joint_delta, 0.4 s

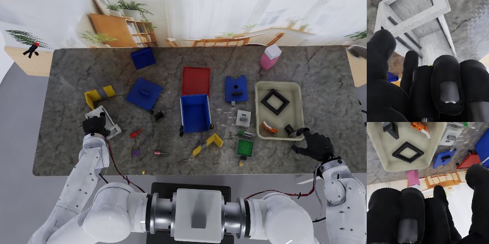R joints -157 -55 143 -125 -19 -22 10, 292 -390 256, 30 68 -67, -93 37 -5, 40, tips -18 -117 215, -6 -162 204, -25 -123 111, 3 -113 108, 6 -116 93. L joints 131 -41 -103 -121 49 30 -17, 357 400 125, 29 -40 -87, 81 59 0, 24, tips 16 138 197, 27 168 188, -4 137 98, 19 125 96, 23 129 78. Camera -14 32 1277, 34 2 -94, 4 -100 0

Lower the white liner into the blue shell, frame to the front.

R500500500500500500500499t500500500 L474489542538509496530488t506506496i502493495
